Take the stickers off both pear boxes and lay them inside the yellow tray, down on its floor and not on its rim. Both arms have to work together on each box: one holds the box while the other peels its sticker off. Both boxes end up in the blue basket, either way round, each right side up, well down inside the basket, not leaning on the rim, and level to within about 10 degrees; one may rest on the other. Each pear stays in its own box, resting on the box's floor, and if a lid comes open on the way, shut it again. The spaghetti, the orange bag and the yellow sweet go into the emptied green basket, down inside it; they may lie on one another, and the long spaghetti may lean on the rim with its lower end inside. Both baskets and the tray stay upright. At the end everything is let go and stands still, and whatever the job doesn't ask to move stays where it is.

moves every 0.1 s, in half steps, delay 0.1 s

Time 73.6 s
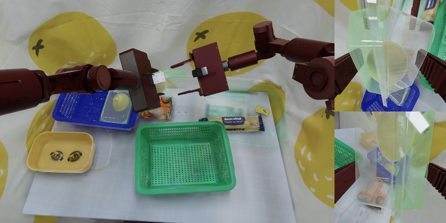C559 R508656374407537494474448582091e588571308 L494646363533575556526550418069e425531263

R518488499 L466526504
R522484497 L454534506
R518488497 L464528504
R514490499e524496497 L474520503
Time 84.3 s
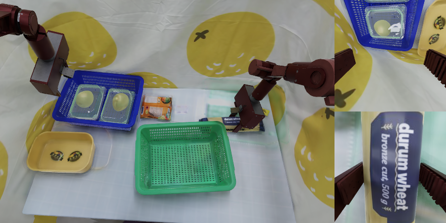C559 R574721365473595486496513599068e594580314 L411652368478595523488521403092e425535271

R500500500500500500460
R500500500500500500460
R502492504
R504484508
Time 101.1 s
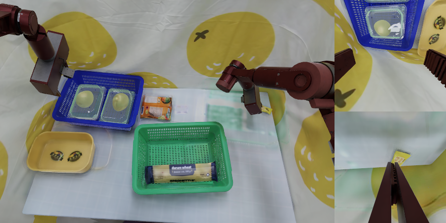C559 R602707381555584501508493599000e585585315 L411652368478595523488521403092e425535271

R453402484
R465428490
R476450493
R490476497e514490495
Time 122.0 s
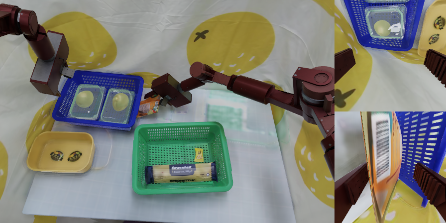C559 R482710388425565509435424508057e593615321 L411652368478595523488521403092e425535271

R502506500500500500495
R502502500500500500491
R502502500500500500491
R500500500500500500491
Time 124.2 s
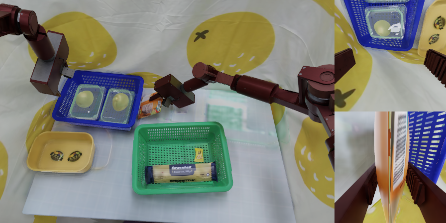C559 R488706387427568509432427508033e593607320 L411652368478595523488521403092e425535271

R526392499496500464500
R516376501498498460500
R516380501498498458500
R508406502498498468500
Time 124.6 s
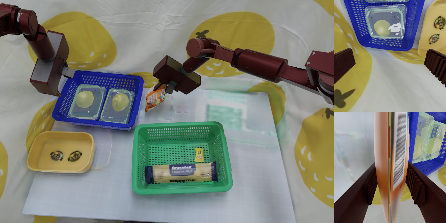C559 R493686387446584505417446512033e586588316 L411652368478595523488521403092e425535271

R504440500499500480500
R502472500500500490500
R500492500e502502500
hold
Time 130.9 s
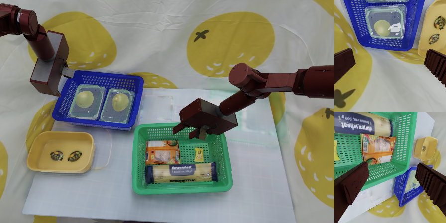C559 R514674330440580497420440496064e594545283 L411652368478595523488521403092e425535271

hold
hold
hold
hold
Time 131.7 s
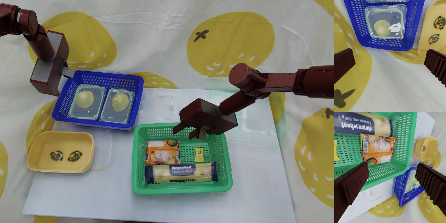C559 R514674330440580497420440496064e594545283 L411652368478595523488521403092e425535271

done
